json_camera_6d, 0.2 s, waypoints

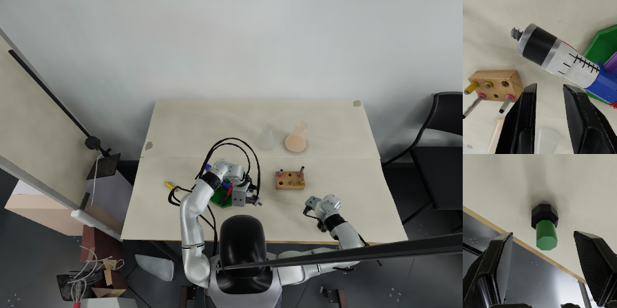R 372 279 993, 14 62 77, 74 -58 34, 50. L 67 140 963, 30 45 85, -94 -5 35, 21. Camera 1053, -3 -53 -85
{"right": {"position": [0.372, 0.279, 0.993], "rotation": [-0.655, -0.523, 0.546, 0.742, -0.580, 0.335], "gripper": 0.050}, "left": {"position": [0.067, 0.140, 0.963], "rotation": [-0.195, 0.894, -0.403, -0.935, -0.046, 0.351], "gripper": 0.021}}

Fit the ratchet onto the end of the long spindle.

{"right": {"position": [0.373, 0.278, 0.992], "rotation": [-0.650, -0.527, 0.547, 0.745, -0.583, 0.325], "gripper": 0.051}, "left": {"position": [0.067, 0.140, 0.963], "rotation": [-0.195, 0.895, -0.401, -0.935, -0.047, 0.350], "gripper": 0.023}}
